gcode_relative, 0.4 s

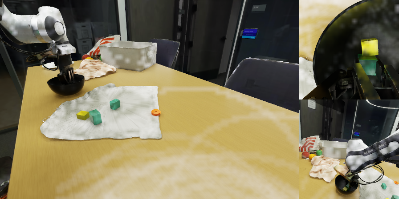R 507 420 32, -1 -3 -100, 74 67 -2, 29. Camera 161 -338 334, 71 53 -46, 59 -80 -1

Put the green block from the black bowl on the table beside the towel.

G91 G1 X1.1 Y0.1 Z32.6 A-0.3 B0.1 C0.3 S0.0
